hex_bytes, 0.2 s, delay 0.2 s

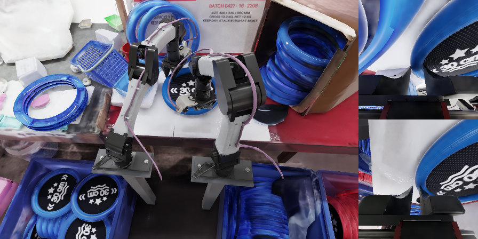R 105 712 518, 2 100 -5, -49 5 87, 18. L -64 729 715, 3 100 -5, 80 -5 -60, 36. Camera 762, -2 84 54, 100 3 0

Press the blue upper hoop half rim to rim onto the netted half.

69E7706627727D994583081C8D08108097F48F0FFF
